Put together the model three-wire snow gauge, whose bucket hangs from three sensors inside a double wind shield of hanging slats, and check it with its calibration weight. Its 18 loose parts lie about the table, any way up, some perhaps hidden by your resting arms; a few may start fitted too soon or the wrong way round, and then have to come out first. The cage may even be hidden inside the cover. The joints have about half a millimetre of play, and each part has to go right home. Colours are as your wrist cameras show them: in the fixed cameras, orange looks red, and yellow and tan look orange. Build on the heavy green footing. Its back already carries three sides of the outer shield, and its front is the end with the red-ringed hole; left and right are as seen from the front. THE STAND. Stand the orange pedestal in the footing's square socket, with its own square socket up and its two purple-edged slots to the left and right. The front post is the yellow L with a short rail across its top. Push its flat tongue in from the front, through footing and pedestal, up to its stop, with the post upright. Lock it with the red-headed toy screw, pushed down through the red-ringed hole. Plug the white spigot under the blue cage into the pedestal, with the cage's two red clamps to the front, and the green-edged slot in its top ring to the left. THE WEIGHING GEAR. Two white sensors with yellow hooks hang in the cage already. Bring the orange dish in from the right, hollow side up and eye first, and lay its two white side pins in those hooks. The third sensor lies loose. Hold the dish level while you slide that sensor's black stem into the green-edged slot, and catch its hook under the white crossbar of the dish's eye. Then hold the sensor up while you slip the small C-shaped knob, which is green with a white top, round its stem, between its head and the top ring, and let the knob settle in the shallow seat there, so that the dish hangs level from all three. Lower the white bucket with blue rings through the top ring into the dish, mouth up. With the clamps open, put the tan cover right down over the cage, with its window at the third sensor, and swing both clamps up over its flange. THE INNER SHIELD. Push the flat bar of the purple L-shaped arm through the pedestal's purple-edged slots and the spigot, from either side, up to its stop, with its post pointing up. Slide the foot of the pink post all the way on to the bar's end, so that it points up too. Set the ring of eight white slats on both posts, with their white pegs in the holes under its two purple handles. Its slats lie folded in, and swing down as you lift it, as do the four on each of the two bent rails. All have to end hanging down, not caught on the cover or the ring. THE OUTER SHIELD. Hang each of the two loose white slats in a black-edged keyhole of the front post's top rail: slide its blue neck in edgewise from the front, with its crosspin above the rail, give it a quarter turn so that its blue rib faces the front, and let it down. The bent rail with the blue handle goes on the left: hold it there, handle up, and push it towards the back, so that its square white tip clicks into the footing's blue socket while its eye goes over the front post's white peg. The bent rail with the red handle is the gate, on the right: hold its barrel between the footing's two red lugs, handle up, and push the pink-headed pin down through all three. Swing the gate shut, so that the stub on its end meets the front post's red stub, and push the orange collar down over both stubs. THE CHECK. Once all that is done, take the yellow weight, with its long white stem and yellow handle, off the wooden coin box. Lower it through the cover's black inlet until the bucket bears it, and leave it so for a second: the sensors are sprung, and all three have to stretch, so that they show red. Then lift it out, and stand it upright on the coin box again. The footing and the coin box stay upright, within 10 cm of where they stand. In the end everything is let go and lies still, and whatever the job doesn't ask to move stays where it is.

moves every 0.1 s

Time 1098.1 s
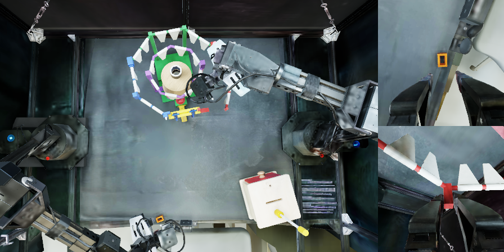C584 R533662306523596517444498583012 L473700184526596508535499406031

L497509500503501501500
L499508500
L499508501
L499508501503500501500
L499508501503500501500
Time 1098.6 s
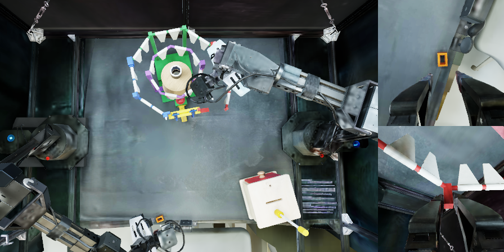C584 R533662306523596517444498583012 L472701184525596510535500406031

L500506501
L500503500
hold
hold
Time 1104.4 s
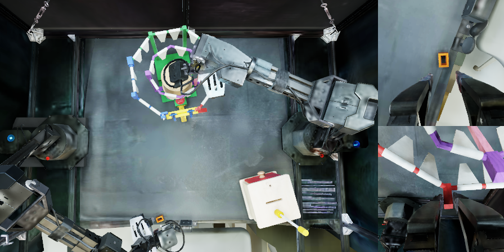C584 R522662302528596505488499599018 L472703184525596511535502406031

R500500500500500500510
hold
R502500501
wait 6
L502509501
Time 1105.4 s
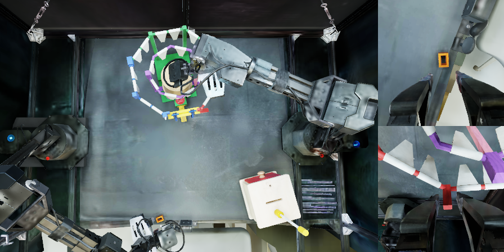C584 R522662302528596505488499599024 L472703184525596511535502406031

L504517502499501499500
L504521501
L503517504
L503515506
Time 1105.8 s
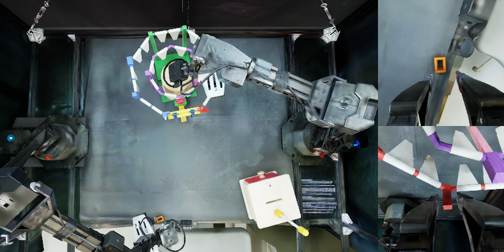C584 R522662302528596505488498599024 L473707183526596509533500406031

L503514506
L503513505
L502510505
L502509505
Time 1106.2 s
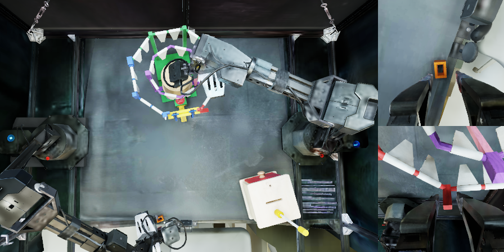C584 R522662302528596505488499599024 L474711183526596509533500406031

L502510505
L502510505
L502510506
L501507505
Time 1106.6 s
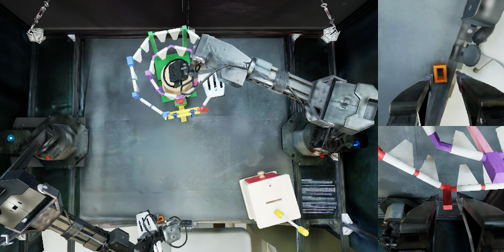C584 R522662302528596505488499599024 L475713184526596509533500406031

L500505505
L500504504
L500503505
L500503505
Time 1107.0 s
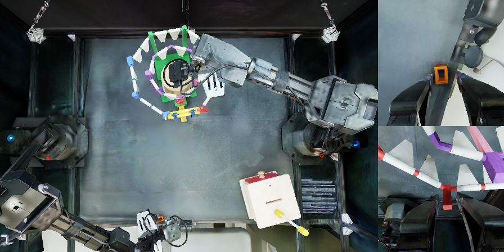C584 R522662302528596505488499599024 L475714184526596510533500406031

L500503504
L500502502
hold
hold
hold
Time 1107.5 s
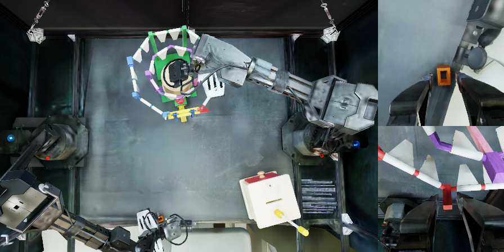C584 R522662302528596505488499599024 L475714185526596510534501406031

L499500500500500500468
L499500500500500500468
L500500499500500500482
L500500500500500500483
L500500500500500500483
L500500500500500500483
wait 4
R497485499 L500486500
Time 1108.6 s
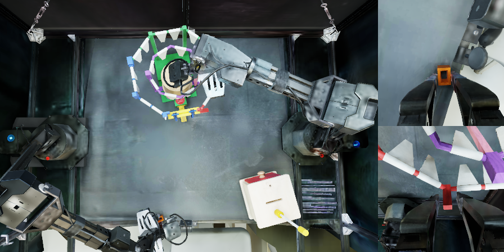C584 R522662302528596505488499599024 L475714185525596510534501406017

R494470498500501501500 L501472500
R501461494503504508500 L509457506
R510459490506506514500 L519446509
R512467489506506514500 L520456511497500499490
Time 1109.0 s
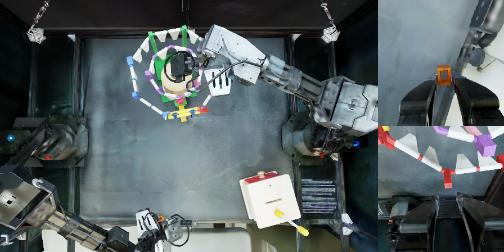C584 R523652301523597506492496600024 L475706188524596512533504406017

R510478490504504510500 L518468511497499499490
R508489492502503507500 L514476508
R507491493502502506500 L513477506498501498490
R507491493502502506500 L513477505498501498490
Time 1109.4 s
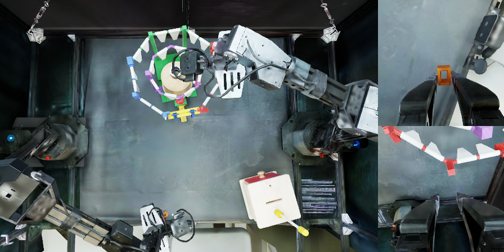C584 R527647299513599509498491600024 L480700194522597513534504406017

R507490493502503506500 L514477506497501498490
R507491493502503506500 L514477507497500497490
R505492494502502506500 L513478506497500497490
R505493494502502506500 L512479505498501497490
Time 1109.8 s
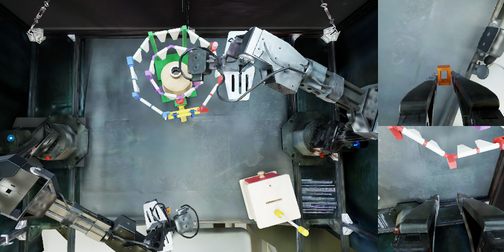C584 R529644298508599511501489599024 L482697197522597512535504406017

R506494493502502506500 L512478506498501498490
R507494493502503506500 L512477507498501498490
R507493493502503506500 L512476508497501497490
R507494493501503506500 L513476508497501497490
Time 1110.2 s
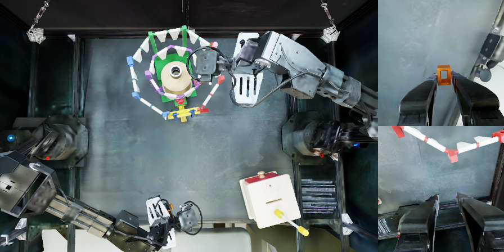C584 R532643296502599513505487599024 L485694201521597512534504406017

R507494493501503506500 L513476508497501497490
R506495493501502506500 L512478509498500498490
R505496494501502506500 L511478507498500497490
R505497494501502505500 L510478507498501497490
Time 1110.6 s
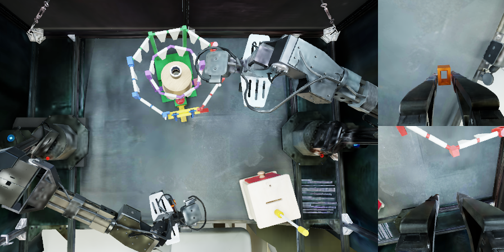C584 R534641294496599514509487599024 L487691205521597512534505406017

R506498494501503505500 L510477507497501497490
R507497493501503506500 L511476509497501497490
R507498493501503506500 L511477510498501498490
R506498493501503506500 L511477510498501497490
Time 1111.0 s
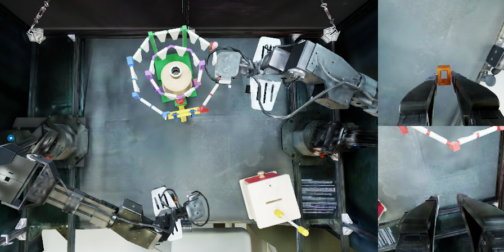C584 R537640293490598515513486598024 L489688209520597512533504406017

R506498493501503506500 L511476510498501497490
R506499493501502506500 L511476510498501497490
R504500494501502505500 L510478508497501497490
R504500495500502505500 L509478508497501497490
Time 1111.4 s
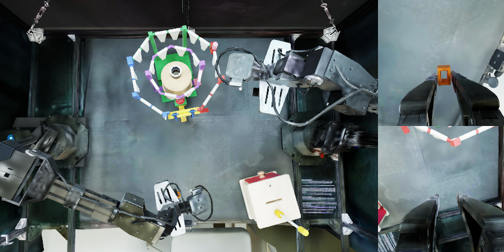C584 R540639291484597517517486598024 L491685213520597511533504406017

R505501494500502505500 L508478509498501497490
R506501494500503505500 L509476510498501497490
R506501494500503505500 L509476511498501497490
R506501494500503505500 L509476510498501497490
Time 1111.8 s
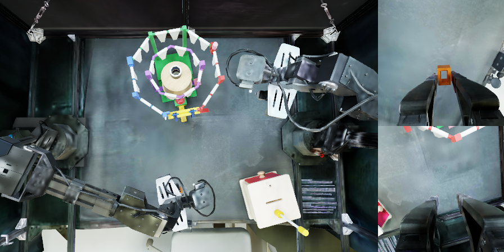C584 R543639289479596518521487597024 L492682218519597511533504406017

R505502494500503506500 L509476511498501496490
R505502494500503506500 L508476511498501496490
R504502495500502504500 L508477508498501497490
R504503495500502504500 L508478509498501497490
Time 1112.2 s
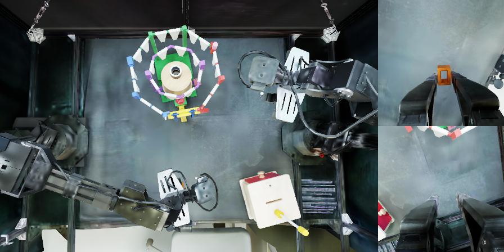C584 R545639288474595519524488596024 L494678222520597511532504405017

R504505495500503504500 L507478510498502497490
R504504494500503505500 L507477511498502497490
R504504494500502505500 L507476512498501496490
R504504494499502506500 L507476512498501496490
